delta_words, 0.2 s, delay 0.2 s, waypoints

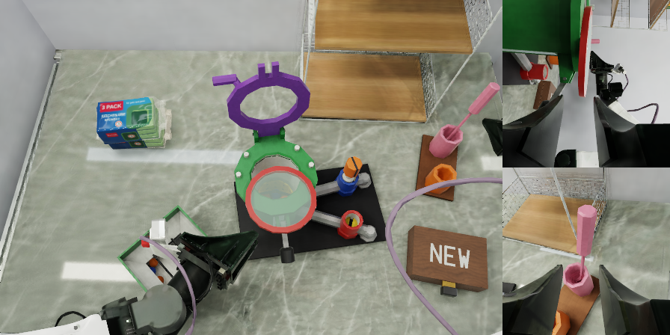R 450 692 421, -29 14 95, 95 17 27, 40. L -27 695 195, 54 10 84, 5 -99 9, 31. Camera 869, -3 90 43, 100 3 0

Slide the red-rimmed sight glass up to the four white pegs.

R left 30 near 20 tipnear 3 ccw 4 tipright 5 close 40 L left 30 up 10 tipaway 0 open 1
